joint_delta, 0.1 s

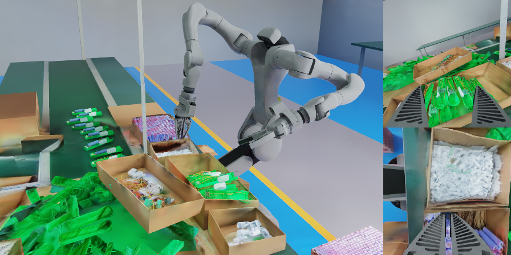R joints 46 -16 -140 -123 100 -42 -2, 415 -88 83, 19 -1 -98, 98 -2 19, 10. L joints 158 -5 -54 -157 -26 12 -31, 312 410 226, 94 -3 -35, -13 -95 -28, 119. Camera 1006 1684 818, -32 -88 -34, -94 34 0

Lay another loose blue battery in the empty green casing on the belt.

R501499500477520504445507
